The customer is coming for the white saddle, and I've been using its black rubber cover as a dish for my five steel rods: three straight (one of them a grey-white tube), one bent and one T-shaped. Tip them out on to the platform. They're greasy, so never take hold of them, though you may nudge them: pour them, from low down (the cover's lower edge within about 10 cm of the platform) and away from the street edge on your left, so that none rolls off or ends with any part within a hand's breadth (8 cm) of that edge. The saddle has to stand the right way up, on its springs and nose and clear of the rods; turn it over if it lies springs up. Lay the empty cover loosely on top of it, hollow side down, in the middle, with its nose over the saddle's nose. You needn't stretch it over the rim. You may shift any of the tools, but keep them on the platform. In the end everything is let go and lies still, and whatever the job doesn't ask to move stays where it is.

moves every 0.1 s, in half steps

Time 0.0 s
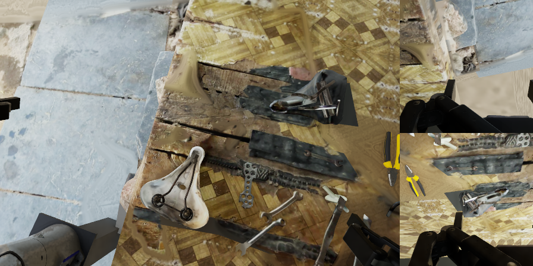C576 R576610238515588546405500532089e513567101 L406610295514587547405500530088e371567149

L524512496499510506500
L546526493500518510500
L590548487500544524500
L627564484499566534500
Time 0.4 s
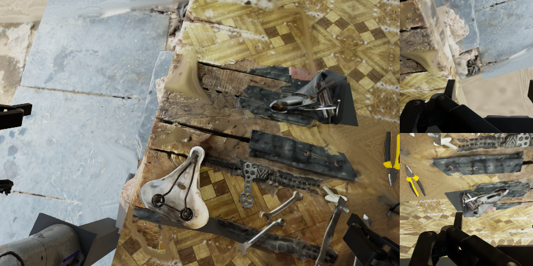C576 R576610238515588546405500532089e513567101 L412614294514588545409493541088e369566151

L646574483499588544500
L648576483499602552500
L641574486497610553487
L636570490497616553487
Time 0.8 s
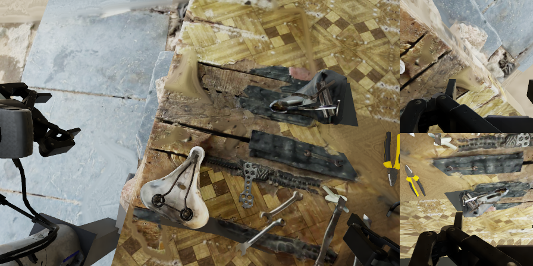C576 R576610238515588546405500532089e513567101 L432625290512592538443475578081e363558163

L628564492496618551488
L625558495495620549500
L620554498493620546500
L619554501492622544500
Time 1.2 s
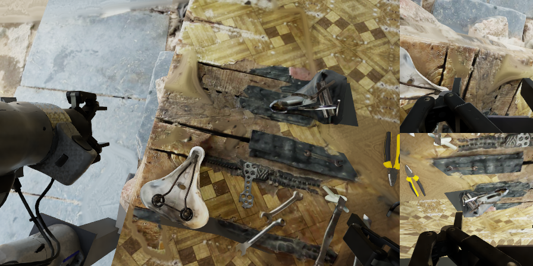C576 R576610238515588546405500532089e513567101 L449634286510595530504470595075e364548180

L618554502491624540500
L618556502490624538500
L618558502490624536500
L620560503489624534500
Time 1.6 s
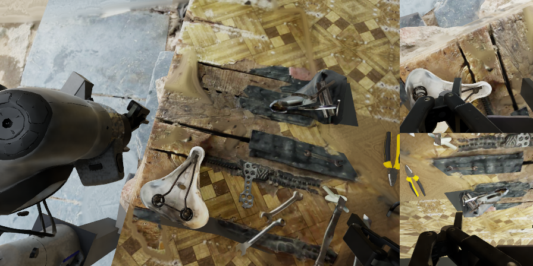C576 R576610238515588546405500532089e513567101 L464643284508598520564480574075e374542198

L625564502489626530500
L628568500488626528500
L631586497486626522500
L633600496485626520500
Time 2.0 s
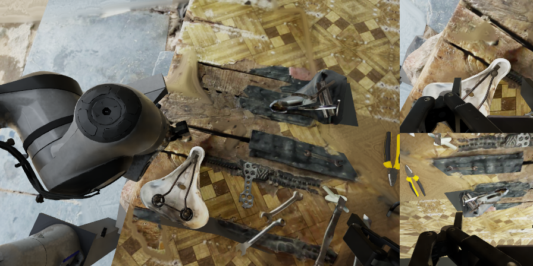C576 R576610238515588546405500532089e513567101 L479651282505599512595492529075e387539211

L620622498484618516500
L608636502485608513500
L579634506488582508500
L559626508492560506500
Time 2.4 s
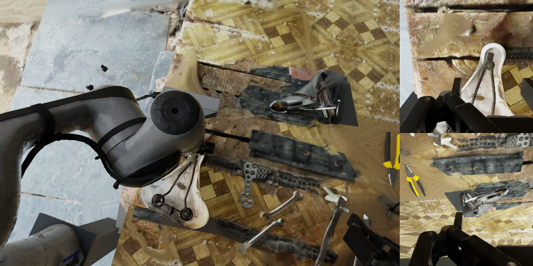C576 R576610238515588546405500532089e513567101 L493669280502600502597499475075e409543220

L540598509495534503500
L528572505498520501500
L522538504499510498500
L518514502
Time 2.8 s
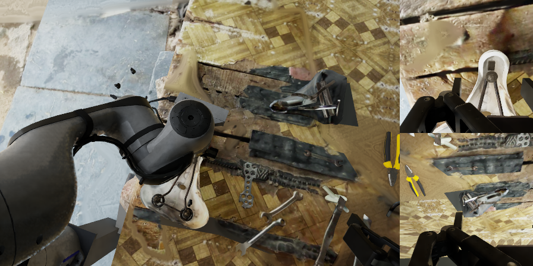C576 R576610238515588546405500532089e513567101 L496684281499600501592501462075e421547224

L516500501
L516494501
L513494501
L510496500
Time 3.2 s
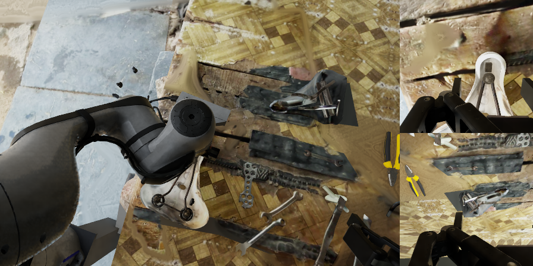C576 R576610238515588546405500532089e513567101 L497683281501600500592500461075e421548225

L506500498
hold
hold
hold
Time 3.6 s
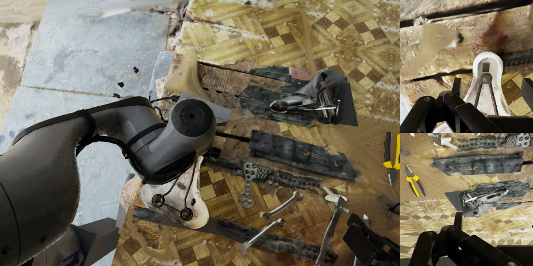C576 R576610238515588546405500532089e513567101 L498683281501600500592499460075e422548225

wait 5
L501528497
L502556496
L502582496
L503600498
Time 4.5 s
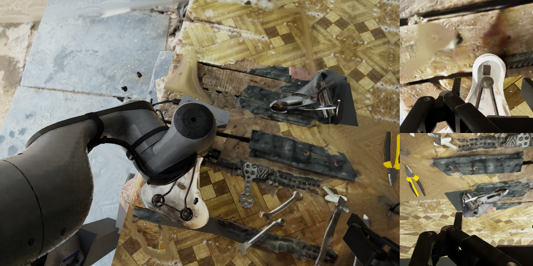C576 R576610238515588546405500532089e513567101 L498690281501600499592499461075e425550226

L502592499
L501576502
L502544503
L505518507e507510517
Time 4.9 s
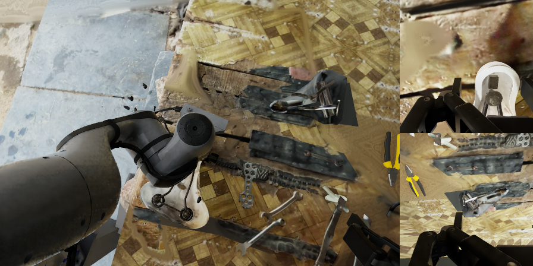C576 R576610238515588546405500532089e513567101 L498702280500600499592500461075e432555230

L506502505e496502512
L503496505
L500496507503500501460
L499496506503502501460
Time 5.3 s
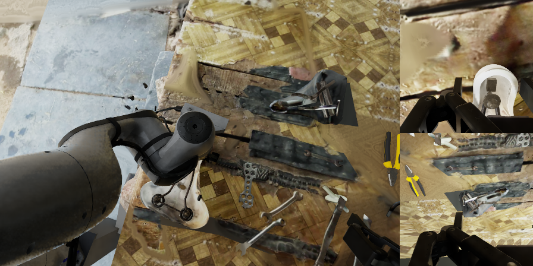C576 R576610238515588546405500532089e513567101 L499702280501600499592499461068e432555231

L499496503503502501460
L498496501503500501460
L497498499503498501460
L497498499503498501460
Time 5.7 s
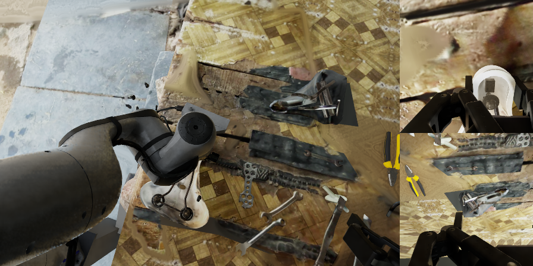C576 R576610238515588546405500532089e513567101 L499702281501600500592499460050e432555231

L497498499500498500460
L497498499500498500460
hold
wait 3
L499472498
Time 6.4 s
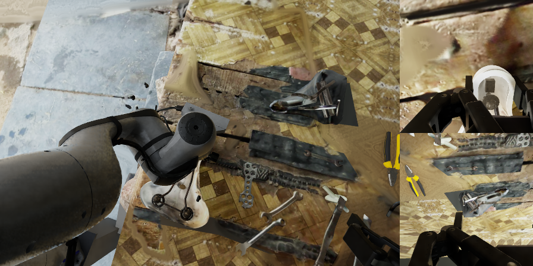C576 R576610238515588546405500532089e513567101 L499702281500600500592500460049e432555231

L498446501
L503404512
L505366521
L512342543501500502490
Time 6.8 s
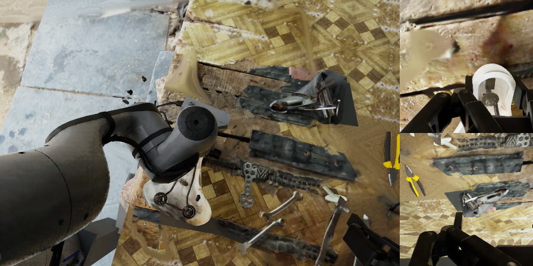C576 R576610238515588546405500532089e513567101 L500692283501600501592499461050e427552229

L520332561
L530336579504502499490
L535346590506502498490
L535362587514504495490
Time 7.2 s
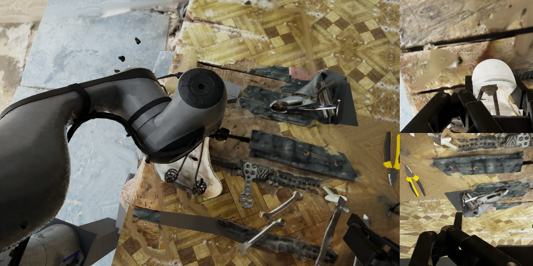C576 R576610238515588546405500532089e513567101 L504669294504600505593498462050e420547227

L535374580520504494490
L524396554534504489490
L516414530545502484490
L510440510553502478490
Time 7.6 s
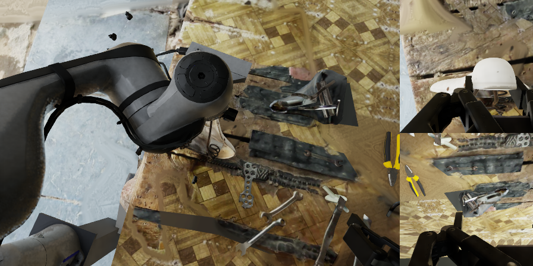C576 R576610238515588546405500532089e513567101 L508656305510597524592500462050e416545225

L504462495555504474490
L498476487549504476490
L495480486543504478490
L496478491537502480490
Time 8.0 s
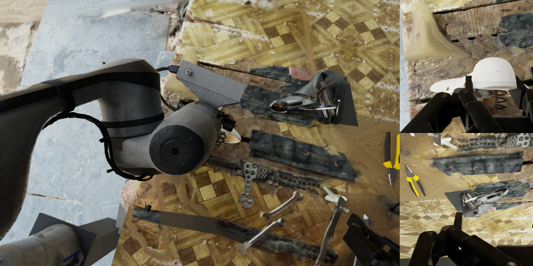C576 R576610238515588546405500532089e513567101 L509654305519587546592501461050e411543222

L498478497535502481490
L501478502534502482490
L503480505535502484490
L505484507531500486490
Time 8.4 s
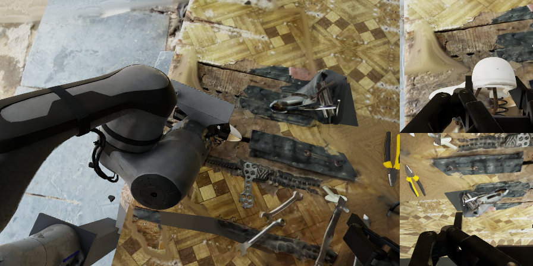C576 R576610238515588546405500532089e513567101 L508653304528574562591499460050e409543221

L506488508528500488490
L504500509522498493490
L503510508517498496490
L503510508511498498490
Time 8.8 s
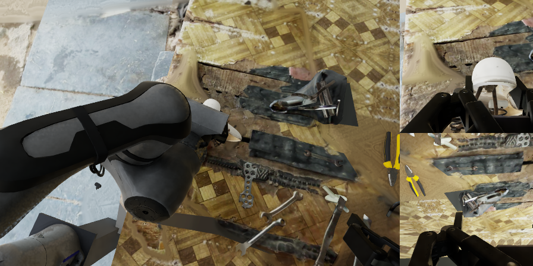C576 R576610238515588546405500532089e513567101 L509653304532566568591497459050e409543221

L505510507507498500490
L505510507
L503510505
L503510505
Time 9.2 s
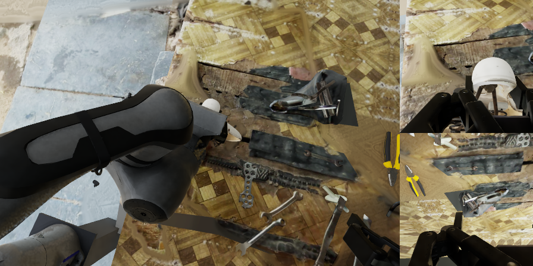C576 R576610238515588546405500532089e513567101 L508653304533564569591497460049e409543221

L505510504
L503510505
L503510505
L502510506
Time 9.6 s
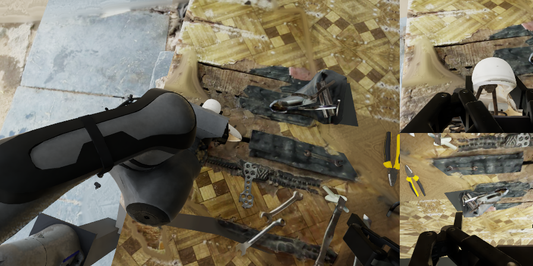C576 R576610238515588546405500532089e513567101 L509653304532564570592498460049e409543221

L500510507
L499510506
L498510504
L497510502
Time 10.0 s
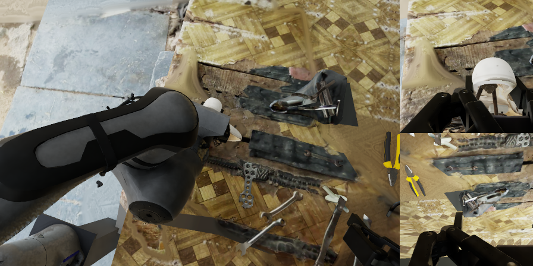C576 R576610238515588546405500532089e513567101 L510653305532563571592498460049e410543221

L496510498
L495510496
L495510496
L495510496
L484506472
L474502448
L457506413
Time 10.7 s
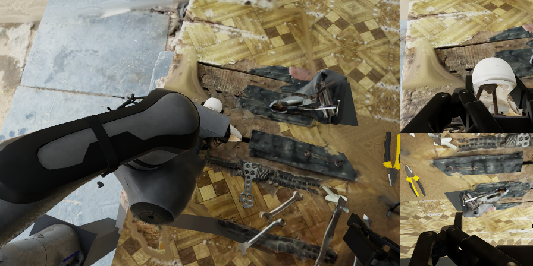C576 R576610238515588546405500532089e513567101 L510653304532563571592499460049e410543220

L440510381495500503490
L429520357488502503490
L421530346482500505490
L418542348474498508490
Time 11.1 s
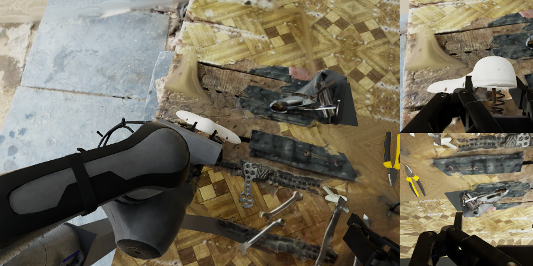C576 R576610238515588546405500532089e513567101 L505654291531564570591500459050e403541216

L421552353471500510490
L425560362469500514490
L430564373465502516490
L435562380462504519490
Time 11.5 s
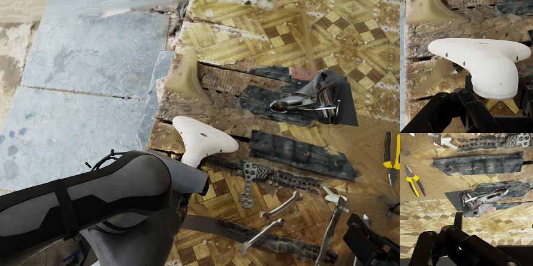C576 R576610238515588546405500532089e513567101 L495666270525577559592500462050e398540213

L441556385459504518490
L446558389458506517490
L452562390457506515490
L458572400459506514490
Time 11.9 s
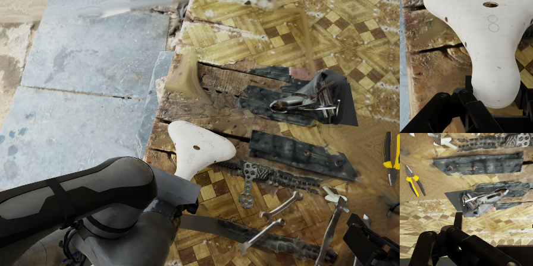C576 R576610238515588546405500532089e513567101 L486678255516589542593501463050e398540213

L466582407457506512490
L474590423464506510490
L482596435467506508490
L492588450475504505490
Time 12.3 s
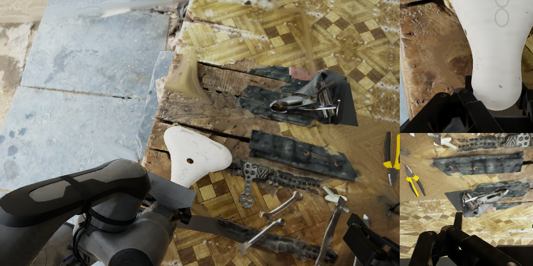C576 R576610238515588546405500532089e513567101 L481690246510596528592502462050e405541215

L500580461479504502490
L508560473487504499490
L516544484492502496490
L522520490497502495490
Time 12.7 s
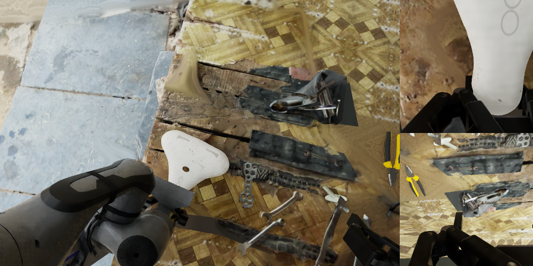C576 R576610238515588546405500532089e513567101 L478704241506598520592502461049e419545218

L526504492498502494490
L500500500500500500490
hold
hold
hold
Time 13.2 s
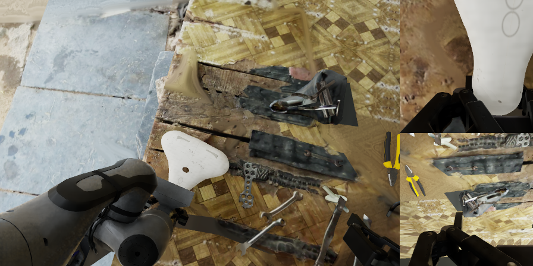C576 R576610238515588546405500532089e513566102 L478705241506598519592502461049e420546218

R501512523498502501500 L500500500500500500522
R502522545497504499500 L500498500500500500522
R502542588494508499500 L500498500500500500522
R501560623490512500500 L502496499500500500515
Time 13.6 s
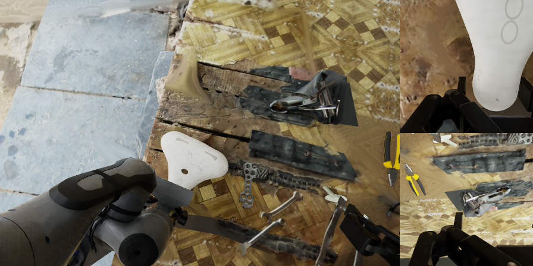C576 R576613243517588545406501533089e515561107 L477706242505598519592503462068e420546218

R502574651484516499500 L504470492501502497506
R505580671480520499500 L507444488
R510582685476524500460 L501400484501502497518
R518582689474526498460 L498356482501502497518
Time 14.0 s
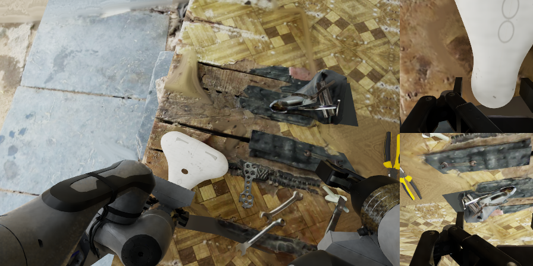C576 R574624263522591536409506541080e520546130 L477702241503598519593505462078e416545217

R524582692473530496460 L484320499500504493516
R525582693475532495460 L470298513499506488505
R525582693474532494462 L453304544496508481500
R523582690474534494472 L443318568495508475500
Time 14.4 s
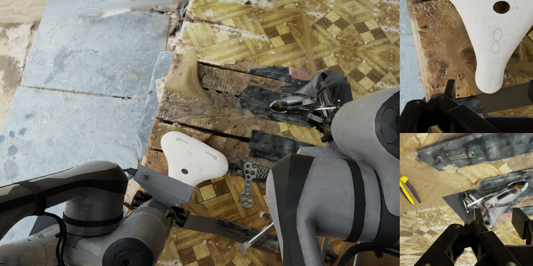C576 R575636287529593521416515552040e531540164 L476679246505598521592503462088e390540212

R522580688474534494482 L436342590492510467500
R523578690476536493492 L433360604491512462500
R523580690477534491500 L434372608491514458500
R522582691479532490500 L438376608492514457500
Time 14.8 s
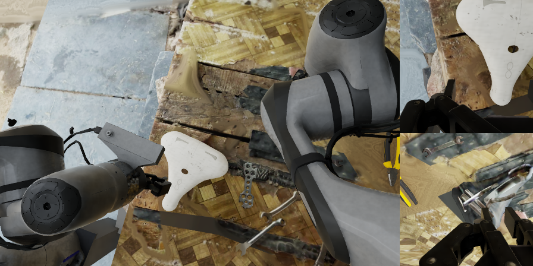C576 R577648311534594505425524561026e545550195 L468661265520596518591489460088e362544210

R523592686480530489500 L444376606492516457500
R528600679482528491500 L450376604493516458500e346586491
R538610658486524490500 L458380599495514465500e371582506
R550606648493520490500 L464384592496514469500
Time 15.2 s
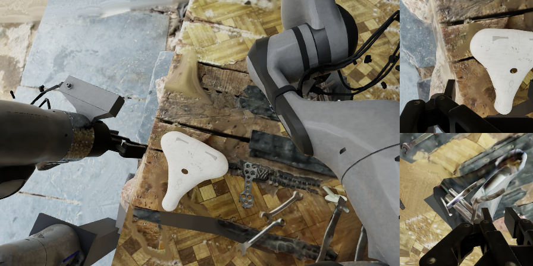C576 R577665328536593491431533564026e550569220 L459650281534593514587475458088e346552208

R560580624502516489500 L478402571499512477500
R564558597506512491500 L489418551499512481500
R555536559505508494500 L501440526500510486500e443550529
R542532529501504494500 L507456510500510490500e448548531
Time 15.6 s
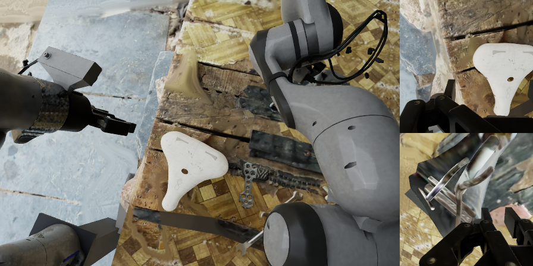C576 R584680341537592490435534569026e550591233 L455641292541590512584468456088e339557211

R526518514 L510464500500510490500
R517502510 L509466496500506490500
R513492508 L505468497502502492500
R510486508498498494500 L503468498502502492500
